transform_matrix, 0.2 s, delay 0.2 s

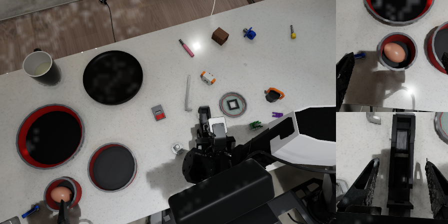R 283 -125 53, 71 -25 -66, -33 -94 1, 54. L 254 334 157, 78 1 -62, 1 -100 0, 101. Camera 186 51 718, 29 -13 -95, -41 -91 0
right matrix: 0.627 -0.330 0.705 0.283 -0.215 -0.944 -0.250 -0.125 0.748 0.005 -0.663 0.053; gripper: 0.054
left matrix: 0.620 0.011 0.785 0.254 0.009 -1.000 0.006 0.334 0.785 0.003 -0.620 0.157; gripper: 0.101

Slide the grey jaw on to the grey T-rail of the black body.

right matrix: 0.559 -0.331 0.760 0.286 -0.195 -0.944 -0.267 -0.127 0.806 0.000 -0.592 0.042
left matrix: 0.621 0.012 0.784 0.254 0.009 -1.000 0.008 0.334 0.784 0.002 -0.621 0.157
